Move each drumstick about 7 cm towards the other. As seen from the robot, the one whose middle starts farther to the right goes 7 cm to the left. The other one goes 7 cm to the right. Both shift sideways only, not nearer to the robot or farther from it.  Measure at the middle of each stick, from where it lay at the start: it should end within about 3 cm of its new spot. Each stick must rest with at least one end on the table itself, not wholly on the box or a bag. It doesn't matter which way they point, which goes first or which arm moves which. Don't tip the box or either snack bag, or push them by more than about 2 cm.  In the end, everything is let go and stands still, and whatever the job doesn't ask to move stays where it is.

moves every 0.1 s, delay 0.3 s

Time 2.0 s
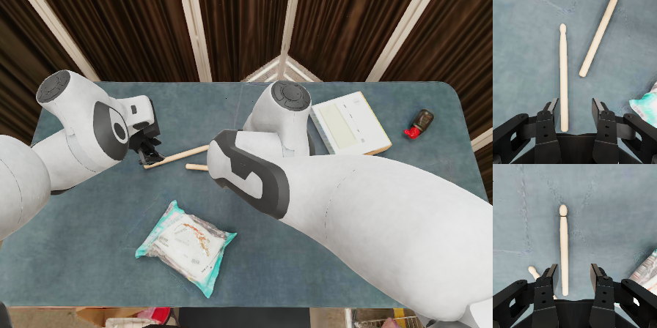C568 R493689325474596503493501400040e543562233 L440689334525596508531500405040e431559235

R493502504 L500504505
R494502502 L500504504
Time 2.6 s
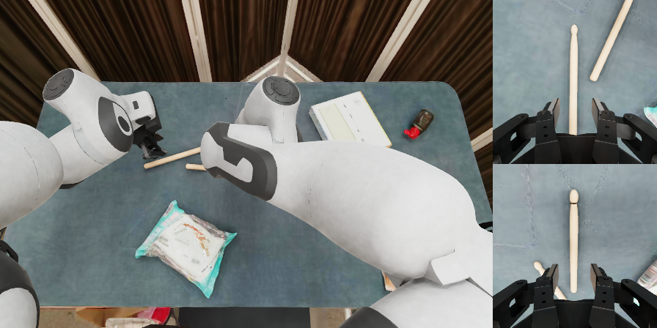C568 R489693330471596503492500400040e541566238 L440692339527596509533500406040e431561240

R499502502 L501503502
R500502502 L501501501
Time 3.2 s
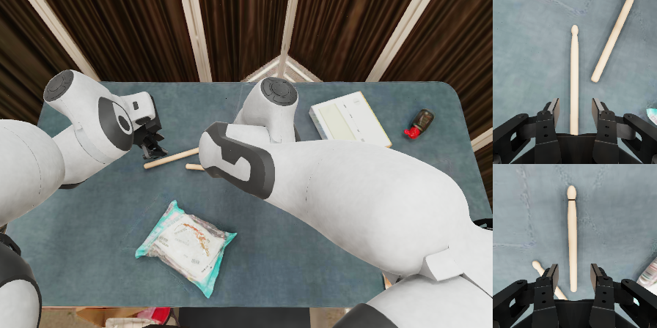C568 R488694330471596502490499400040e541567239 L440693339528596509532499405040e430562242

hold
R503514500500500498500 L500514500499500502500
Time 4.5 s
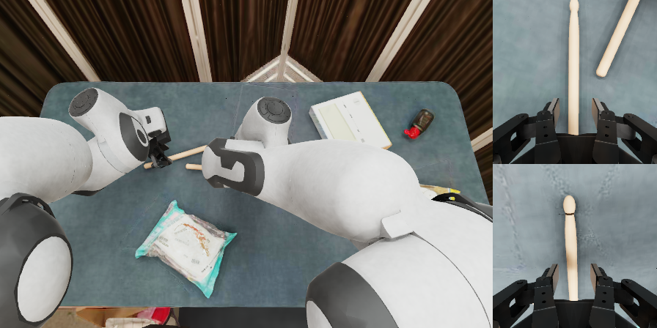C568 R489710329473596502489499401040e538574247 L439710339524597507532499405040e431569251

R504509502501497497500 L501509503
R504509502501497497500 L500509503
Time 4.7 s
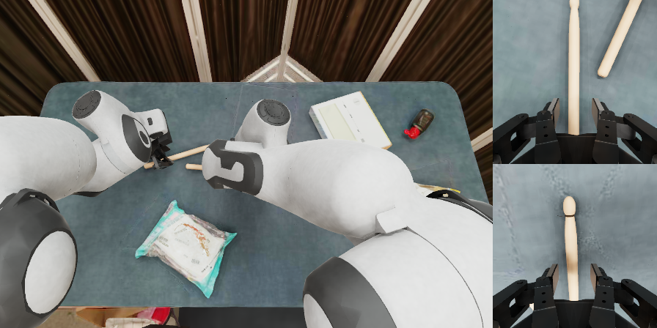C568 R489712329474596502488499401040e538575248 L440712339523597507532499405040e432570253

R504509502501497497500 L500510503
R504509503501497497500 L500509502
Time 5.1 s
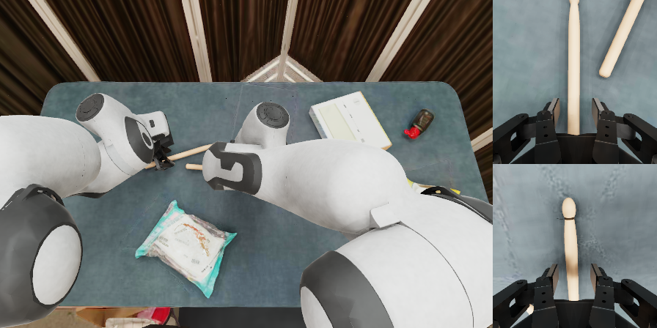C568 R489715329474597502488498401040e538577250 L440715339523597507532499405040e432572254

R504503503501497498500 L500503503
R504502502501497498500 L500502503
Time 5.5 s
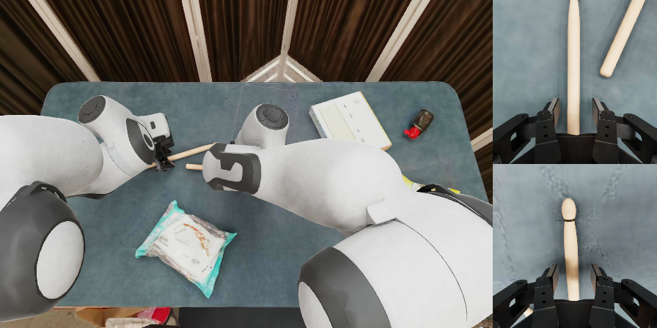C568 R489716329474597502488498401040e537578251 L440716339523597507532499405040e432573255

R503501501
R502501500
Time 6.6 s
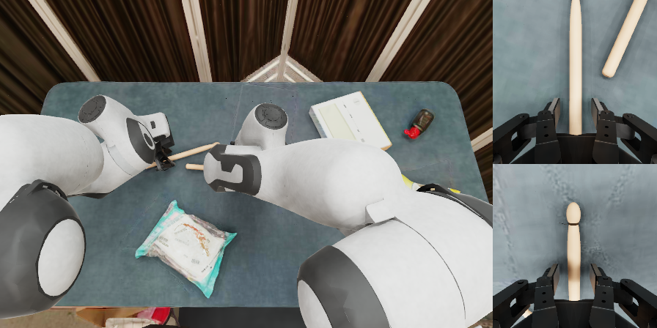C568 R490717330476597502491500400030e537578251 L440717340523597508532500405031e432573256

R500500500500500500485 L500500499499500500485
R500500500500500500485 L500500499499500500485
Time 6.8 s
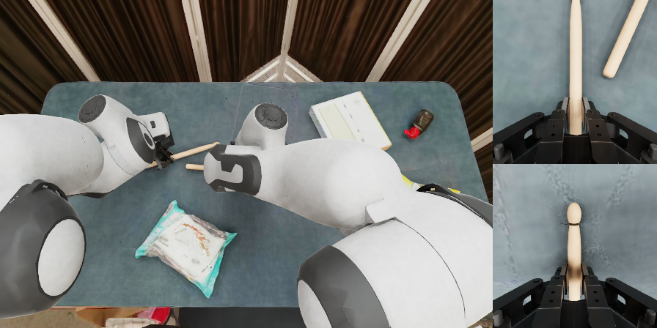C568 R490717330476597502491500400014e537578251 L440717340523597508532500405015e432573256

hold
hold
hold
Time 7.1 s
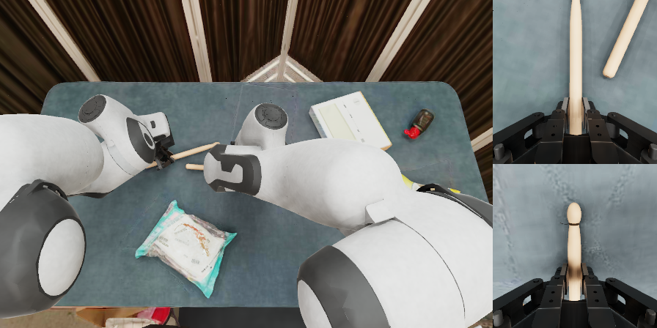C568 R490717330476597502491500400014e537578251 L440717340523597507532500405015e432573256

hold
R498491500 L501492501500501501490
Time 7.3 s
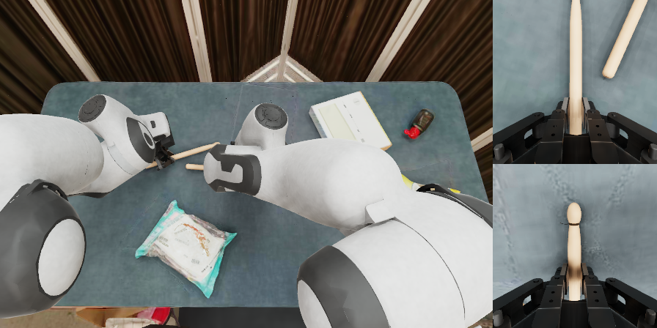C568 R490717330476597502491500400014e537578251 L440717340524597507532499405015e432573256

R496482500 L503483503500503501490
R487478500 L512479508500509501490
R479475498 L520476512500515501490
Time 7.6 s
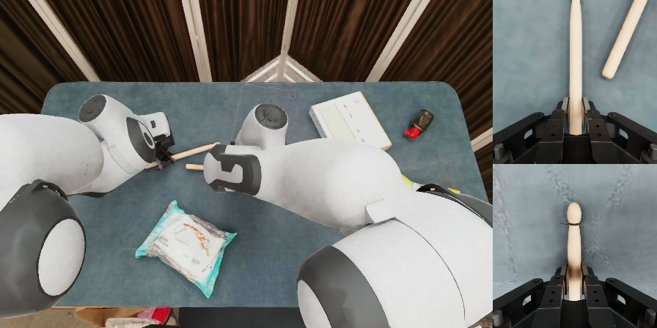C568 R490717330476597502491500400014e537578251 L440717340524597507532499405015e432573256

R471478496 L529479512501520501490
R468483494 L532483510501523501490
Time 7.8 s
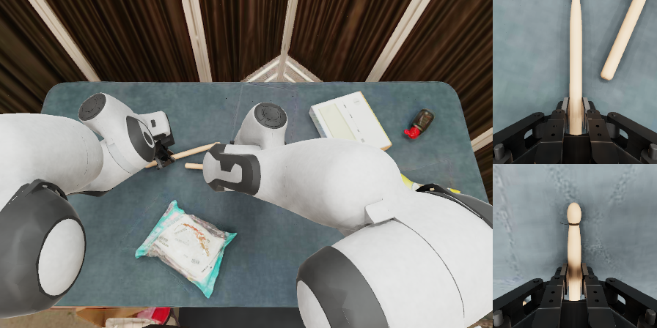C568 R489716331476597502491500400014e537578251 L440716341524597506530499405015e432573256

R475487494 L526489506501519501490
R480494494 L523496501501517501490
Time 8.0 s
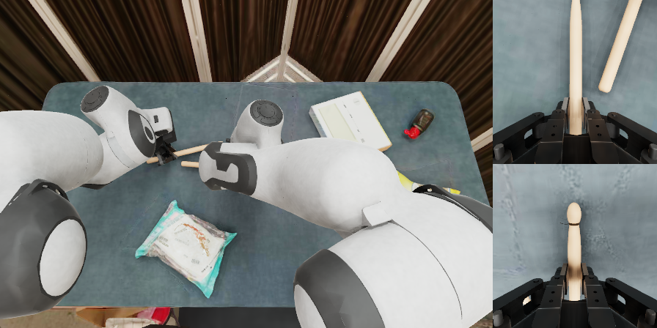C568 R486714332475597503492501400014e536578250 L443714343524597504523498403015e432573256

R485498496498502499490 L519502499501516501490
R488502498498502499490 L516506498501515500490
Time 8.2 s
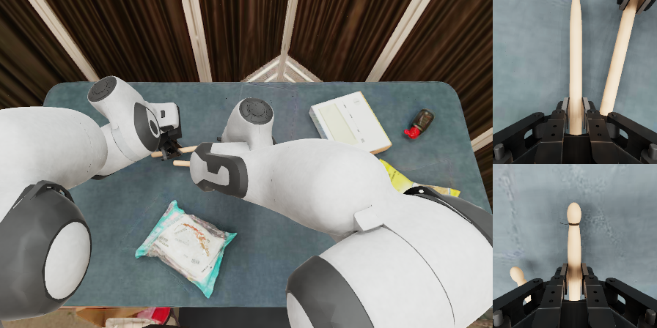C568 R480712331475597503493501400014e534578249 L448711344524597502513498401015e433573256

R490503499498502499490 L514506499501513500490
R492506500498502499490 L511507500501510500490
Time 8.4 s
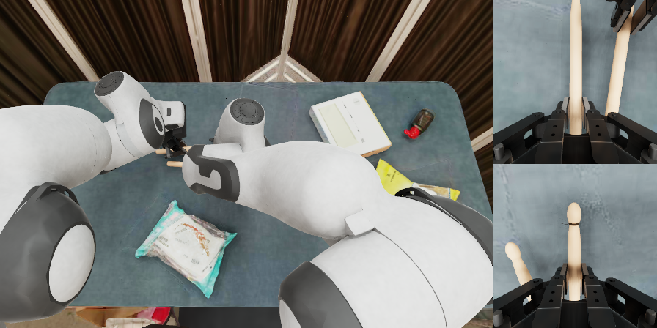C568 R477711331475597503493501400014e532578249 L451710344524597500506498400015e434573256

R494508500498503499490 L508507500501507500490
R496509500498503499490 L507508500501506500490
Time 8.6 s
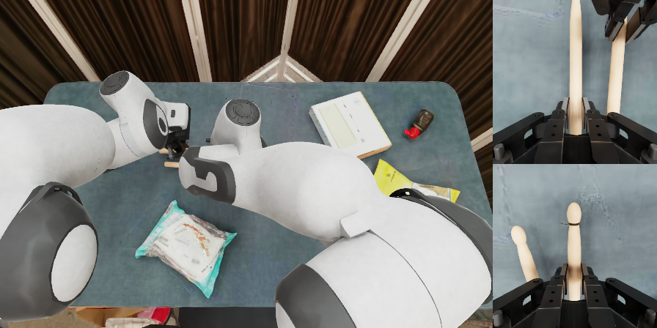C568 R475711330475597503493501400014e531578249 L453711344524597498499499400015e435574256

R497508500498503500490 L506507500501505500490
R498507501 L505507501501504501490
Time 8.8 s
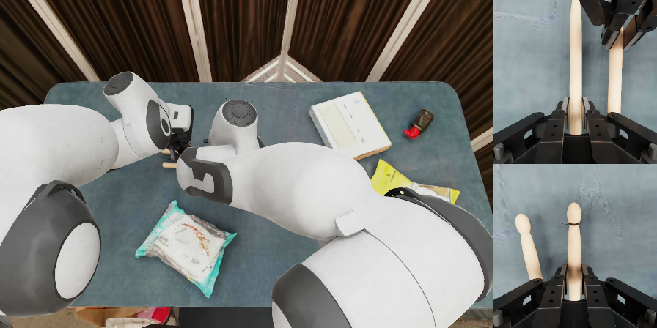C568 R474712330475597503493501400014e530579249 L454713344524597498496499400015e435575257

R498506501 L504507502502504501490
R499504502 L503504503502503501490
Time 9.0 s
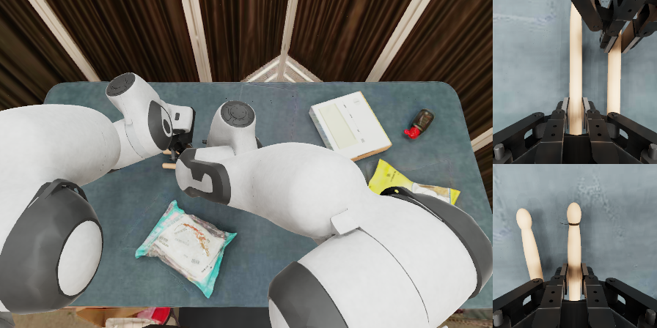C568 R473714330476597502493501400014e530580250 L455714343524597497494498400015e435575258

R499501502 L503502503502503500490
R499500502 L503500503502503500490
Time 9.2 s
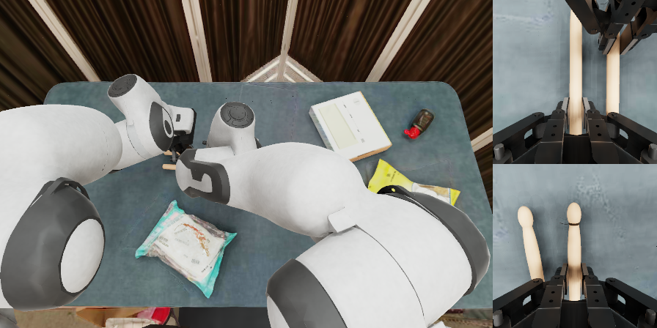C568 R473715330476597502493500400014e530580250 L455715343524597496493498400015e435576258

R499498501 L503499503502503500490
R499498501 L503499503502502500490
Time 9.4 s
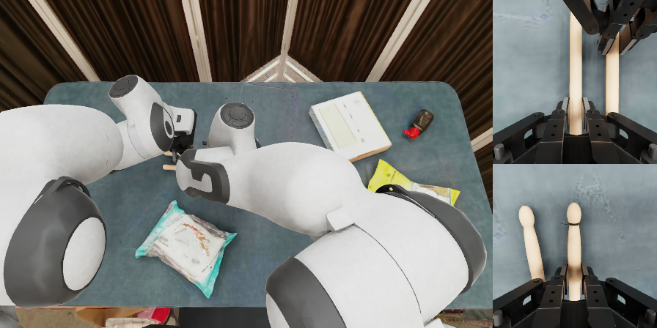C568 R473716330476597502492500400014e529581251 L455716343524597496493497400015e435577259

R499498501 L503499503502502500490
L502499502
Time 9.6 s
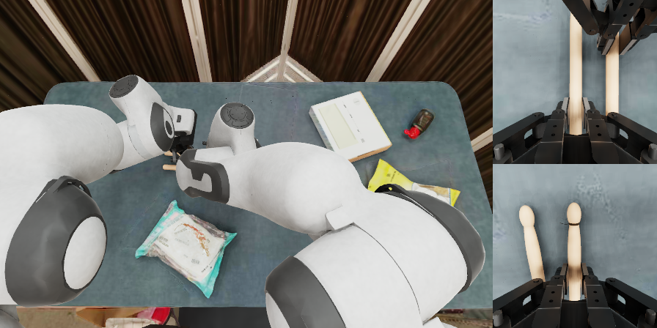C568 R473716330476597502492500400014e529581251 L455716343524597496493497400015e435577259

hold
hold
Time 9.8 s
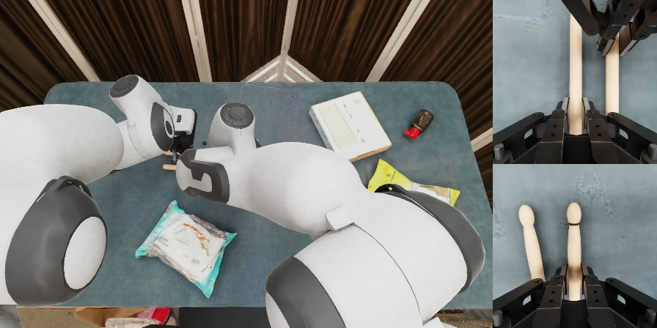C568 R473716330476597502492500400014e529581251 L456716343524597496492498400015e435577259

hold
hold
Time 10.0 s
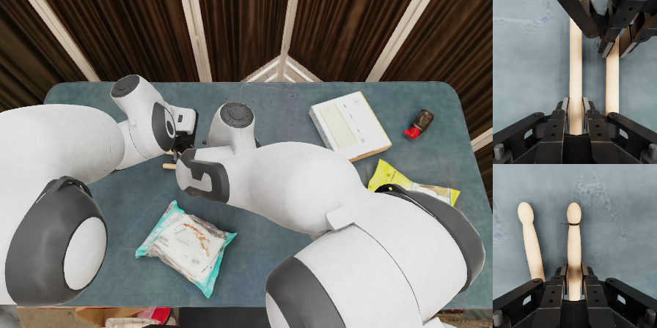C568 R473716330476597502491500400014e529581251 L456716344524597496491499400015e435577259

hold
hold
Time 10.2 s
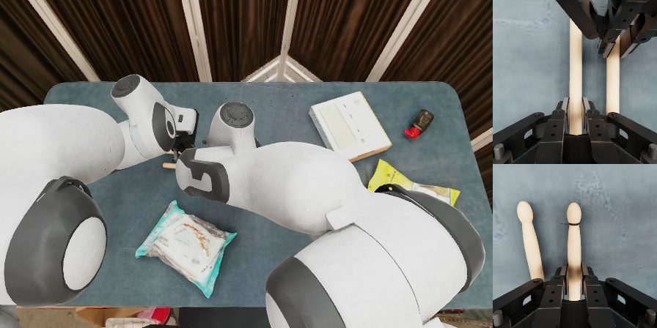C568 R473716330476597502490500400014e529581251 L456716344524597497491499400015e435577259

hold
hold
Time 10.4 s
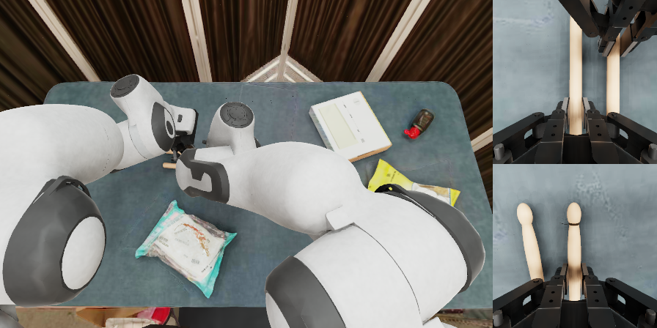C568 R473716330476597502490500400014e529581251 L456716344524597497491499400015e435577259

hold
hold
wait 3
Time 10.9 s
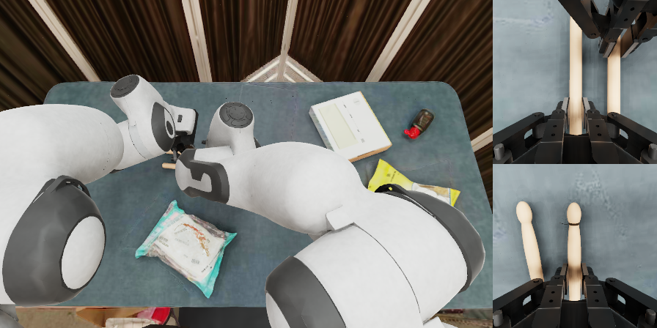C568 R472716330476597502490499400014e529581251 L456716344524597497491499400015e435577259

hold
hold
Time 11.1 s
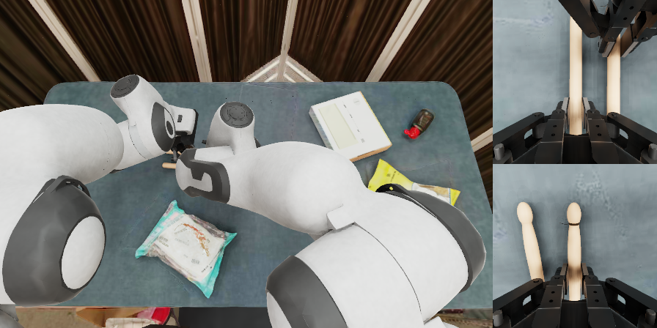C568 R473716330476597502490499400014e530581251 L456716344524597497491499400015e435577259

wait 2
R501500499500499499525 L500499500500500501525
R501500499500499499525 L500499500500500501525
R500500499500500500525 L500499500500500500525
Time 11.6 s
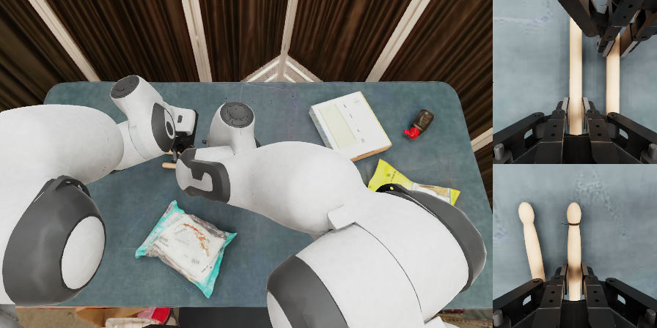C568 R473716330475597502490499400014e530581251 L456716344524597497491499400015e435577259

R500500499500500500515 L501499500500500500516
hold
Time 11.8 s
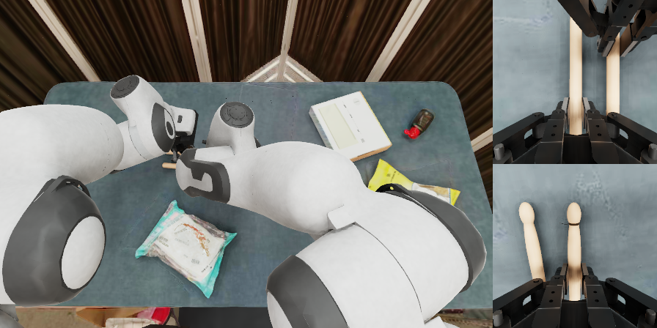C568 R473716330476597502491500400019e530581251 L456716344524597497491499400020e435577259

hold
hold
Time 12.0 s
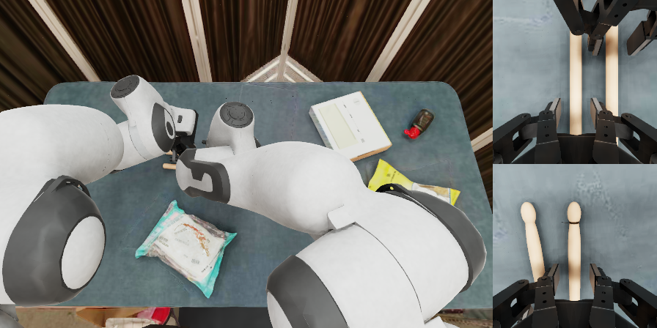C568 R473716330476597502491500400038e530581251 L456716344524597497490499400038e435577259

hold
hold
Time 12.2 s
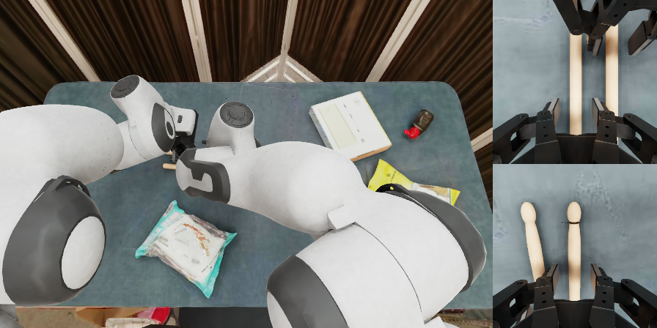C568 R473716330476597502491500400039e530581251 L456716344524597497490499400040e435577259

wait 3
R501490499 L499489500
R501479499 L499478500
R503458499 L497458500
R506439498 L494440498
R513427496 L487429496
R521421494 L481424494
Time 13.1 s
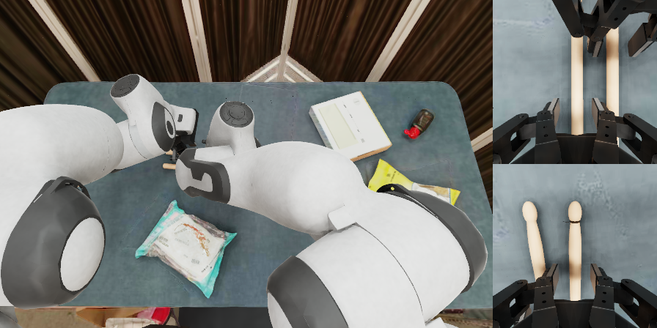C568 R472714331476597502491500400039e530580250 L456714344524597498490500401040e435576258

R528434492 L477436492
R531449491 L475451490
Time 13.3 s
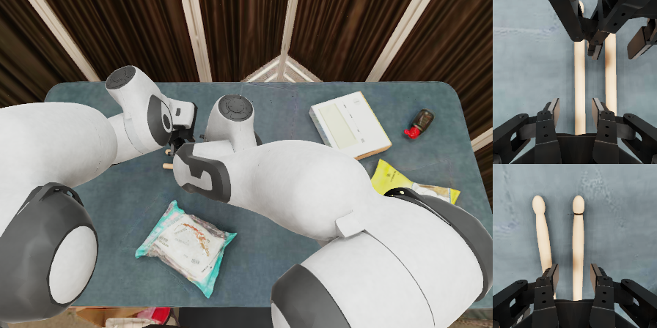C568 R472707332475597503491501400039e531577248 L456706345525597498489501401040e435573255

R525471491 L481474489
R516488492 L488490490
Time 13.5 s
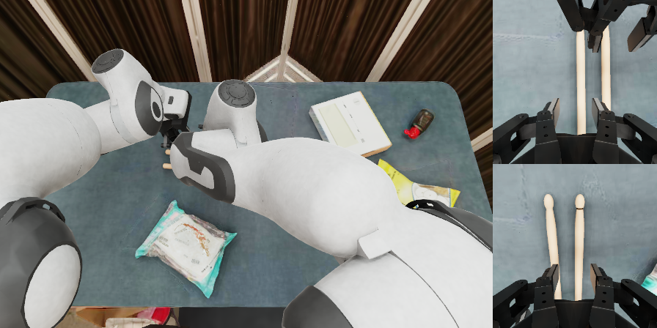C568 R473696332475597503491501400039e533572243 L454695346525597498489501401040e434568250

R509498493 L494500491
R505501494 L497503492
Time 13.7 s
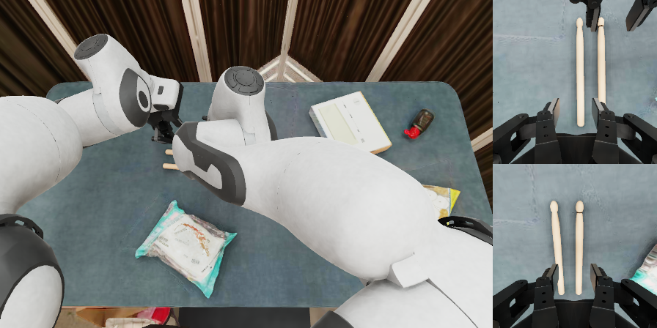C568 R477688332475597504490501400039e536568238 L451687346525597499489501401040e433565245

R504500496 L498502494
R503498498 L498501495
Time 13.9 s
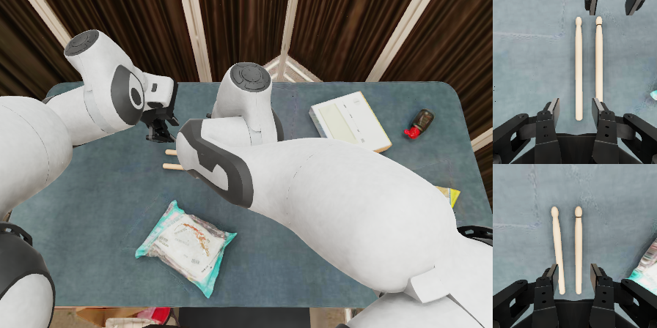C568 R479686331475597504490501401039e537566237 L449685346525597499490501401040e432564244

R503498498 L498500496
R503497499 L498499497
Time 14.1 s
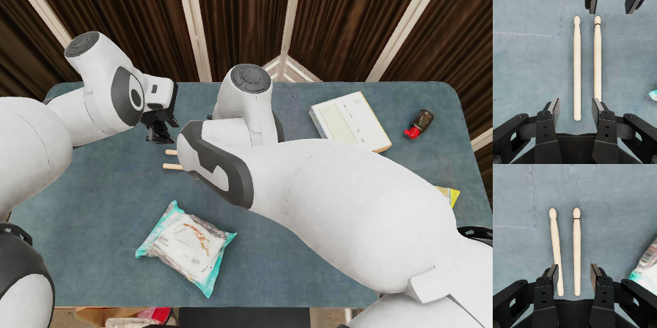C568 R479686331475597503490500401039e537566237 L449686345524597498490501401040e432564244

R502497500 L498499499
R502497500 L498499499
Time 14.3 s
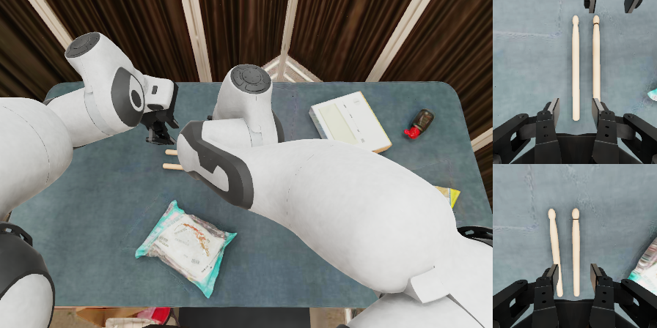C568 R479686330475597502490500401039e537566237 L449686344524597498490500401040e432564244

R501497501
hold
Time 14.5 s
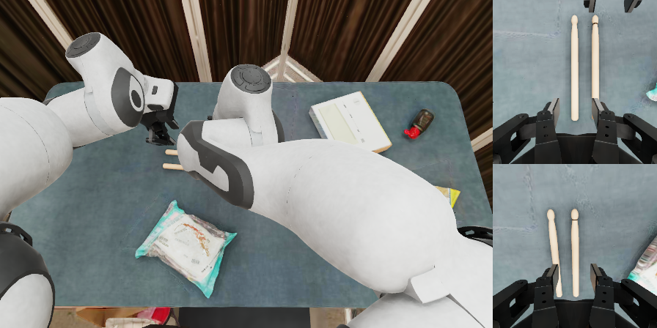C568 R480686330476597502490499401039e537566237 L449686344524597497490499400040e432564244

hold
hold
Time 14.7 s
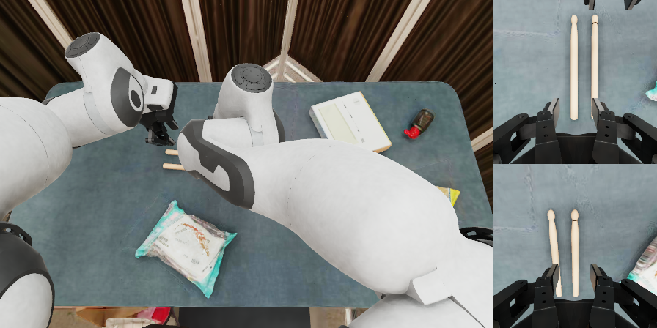C568 R480686330476597502490500400039e537566236 L448686344524597497490499400040e432564244

hold
hold
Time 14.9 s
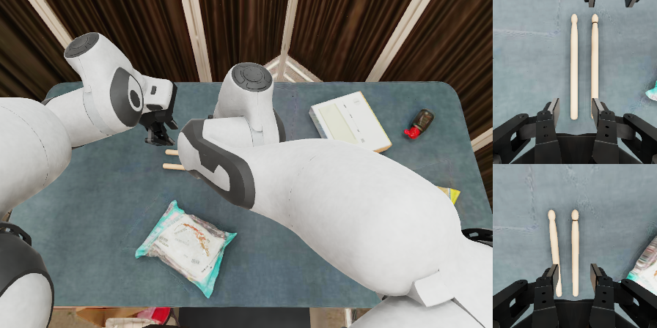C568 R480685330476597502491500400039e537565236 L448686344524597497490499400040e432564244

hold
hold
